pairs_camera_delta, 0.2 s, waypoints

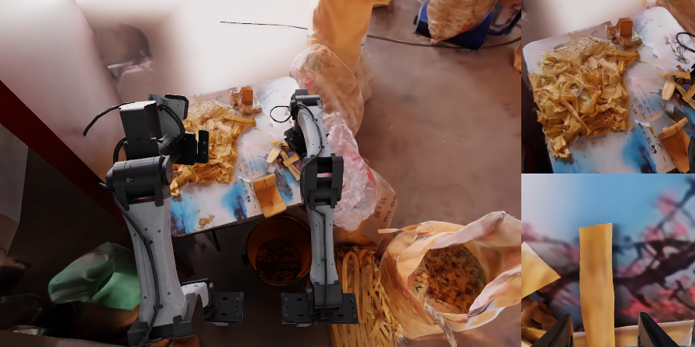R 130 -71 1103, 0 49 87, 56 72 -40, 39. L -172 -83 702, 8 -37 92, 99 10 -5, 98. Camera 974, 0 -48 -88

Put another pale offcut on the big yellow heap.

R: position x=-2 y=+8 z=+26 rotation rx=-0.4 ry=+0.4 rz=+0.7 grip=+1 | L: position x=+0 y=+0 z=+0
